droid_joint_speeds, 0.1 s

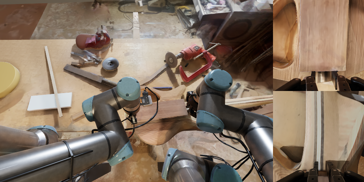R joints 71 -112 145 -125 -92 -116, 306 -283 81, 2 -4 -100, -99 -12 -2, 20. L joints 24 -92 133 -133 -90 -164, 285 9 67, 1 -2 -100, -99 -16 -1, 35. Camera 77 1 757, 45 -2 -90, -1 -100 1

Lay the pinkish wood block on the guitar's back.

[-0.12, 0.00, 0.00, 0.01, 0.01, -0.13, 0.78, 0.02, -0.08, 0.07, 0.00, 0.00, 0.02, 0.60]
